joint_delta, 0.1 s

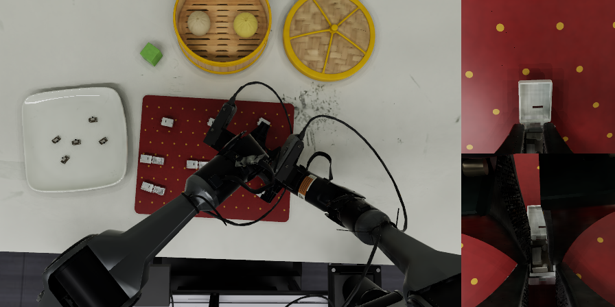R joints 21 109 -30 -46 -44 12, 291 -60 17, 40 71 -58, 87 -49 0, 15. L joints -50 123 -93 0 57 -109, 302 -36 27, 7 -9 -99, 87 -48 10, 10. Camera 267 6 696, 5 0 -100, 3 -100 1

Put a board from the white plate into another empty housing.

R500500500500500500492 L500500500500500500512
